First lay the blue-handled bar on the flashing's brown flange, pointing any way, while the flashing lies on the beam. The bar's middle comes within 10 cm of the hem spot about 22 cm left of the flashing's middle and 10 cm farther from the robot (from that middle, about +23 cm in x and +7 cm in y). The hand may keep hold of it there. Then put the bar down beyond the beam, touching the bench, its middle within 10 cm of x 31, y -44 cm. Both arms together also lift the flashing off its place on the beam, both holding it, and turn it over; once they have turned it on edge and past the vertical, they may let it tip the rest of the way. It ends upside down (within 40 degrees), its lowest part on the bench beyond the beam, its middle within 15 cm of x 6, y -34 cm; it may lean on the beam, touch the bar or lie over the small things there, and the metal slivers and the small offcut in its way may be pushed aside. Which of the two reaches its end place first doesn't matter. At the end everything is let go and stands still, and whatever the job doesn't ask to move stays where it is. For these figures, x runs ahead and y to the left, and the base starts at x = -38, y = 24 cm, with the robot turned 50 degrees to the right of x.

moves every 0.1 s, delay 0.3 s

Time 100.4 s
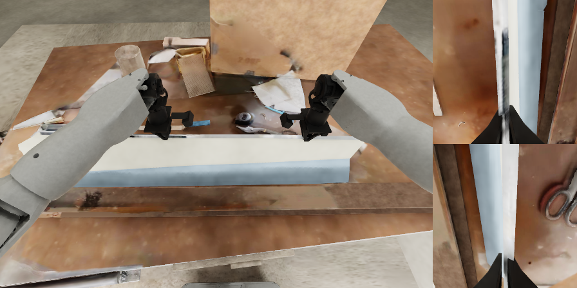C557 R575653356501599490499510599005e634605272 L456648352501600494501494400007e398605266 E500555

R501530546e466487536 L490531570494496502507e554471556
R501525539e470494526 L491526562497497502500e552479546
R501517527504498499537 L492519548500498503535e541485533
R500511518503498499536 L493512536503498503535e530490522
R499500504501498500540 L495496519504498502540
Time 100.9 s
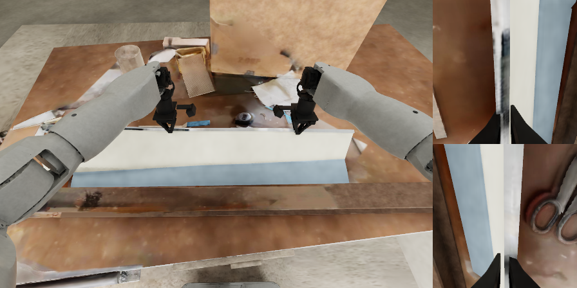C557 R574665372500597475500525597008e622598288 L455663370502598478501478402009e410597283 E500555

R499492499503498500532e513490500 L496490507506499502532
R499479495507497500520e526484494 L489482500509499503520
R504468495509498500508 L486474497511498503507
R506460496511499501500 L485469496512498503500e459482485
R506461494511499501500 L484468497513498503500e461480485
